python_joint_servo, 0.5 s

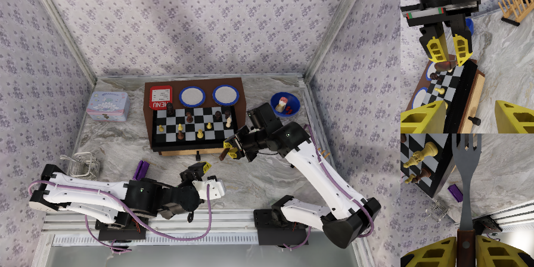R joints 33 64 69 -62 -27 89, 185 -96 257, 17 63 -76, -70 -46 -54, 14. L joints -98 67 60 -28 -45 15, 84 -31 291, 64 -65 -40, -73 -35 -59, 39. Camera -171 -6 974, 50 1 -86, -1 -100 -1
right.servo_j([0.570, 1.123, 1.207, -1.078, -0.468, 1.557])
right.gripper.move(0.014)
left.servo_j([-1.707, 1.172, 1.050, -0.486, -0.783, 0.258])
left.gripper.move(0.039)

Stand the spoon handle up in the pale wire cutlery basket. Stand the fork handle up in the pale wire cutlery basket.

right.gripper.move(0.000)
left.servo_j([-1.699, 1.141, 1.044, -0.399, -0.831, 0.237])
left.gripper.move(0.040)
